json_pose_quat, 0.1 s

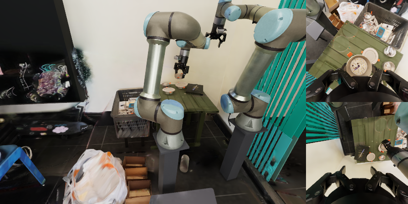R 460 -231 420, 30 -11 -95, 34 94 0, 88. L 513 -2 183, -6 17 -98, 94 33 0, 83. Camera -581 531 603, 84 -23 -49, -26 -96 0
{"right": {"position": [0.460, -0.231, 0.420], "rotation": [0.156, 0.171, 0.972, -0.027], "gripper": 0.088}, "left": {"position": [0.513, -0.002, 0.183], "rotation": [0.073, -0.576, -0.812, -0.052], "gripper": 0.083}}

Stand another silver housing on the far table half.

{"right": {"rotation": [0.157, 0.171, 0.972, -0.027]}, "left": {"position": [0.551, -0.037, 0.085], "rotation": [0.075, -0.576, -0.813, -0.052], "gripper": 0.042}}
